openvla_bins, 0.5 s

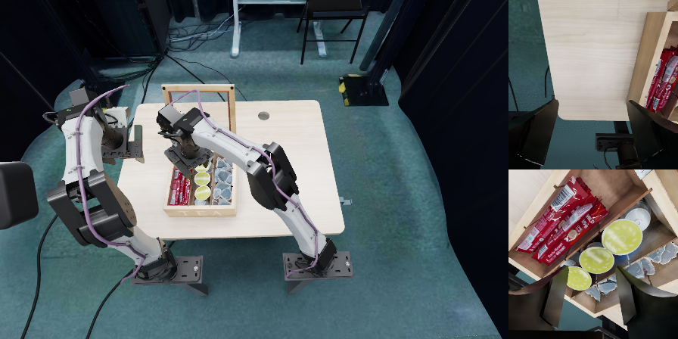R -191 2 867, -25 36 90, 69 -58 43, 61. L -394 -32 822, -1 18 98, 100 -4 2, 87. Camera 866, 0 -50 -87

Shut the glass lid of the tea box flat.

133 122 111 128 127 128 211 128 128 128 128 128 128 255
